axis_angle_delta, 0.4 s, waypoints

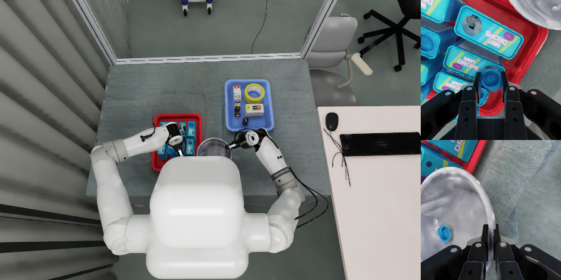R 401 -119 94, 7 57 -82, 48 -74 -48, 8. L 380 117 114, 1 -1 -100, -91 -42 0, 28. Camera -16 -39 1252, 36 1 -93, -1 -100 -1

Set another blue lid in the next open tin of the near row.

right position: 0.0 0.0 0.0; gripper: 0.0
left position: 0.1 -0.2 0.0; rotation: -0.59 -0.68 -0.43 0.2; gripper: 2.3
